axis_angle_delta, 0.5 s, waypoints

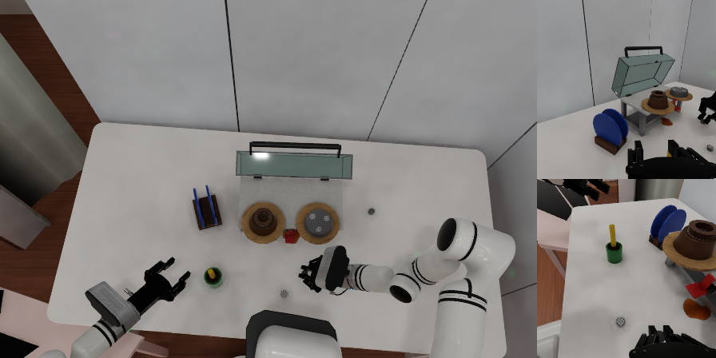R 295 -71 66, 22 57 -79, 94 -33 3, 15. L 279 239 163, 71 -59 -38, -64 -77 0, 44. Camera 35 32 1284, 39 -1 -92, 0 -100 1

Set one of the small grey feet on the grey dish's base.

right position: 5.8 0.3 10.5; rotation: 0.02 -0.05 -1.00 20.0; gripper: 1.0
left position: 0.0 0.0 0.0; rotation: 0.93 -0.03 0.36 0.1; gripper: 4.6
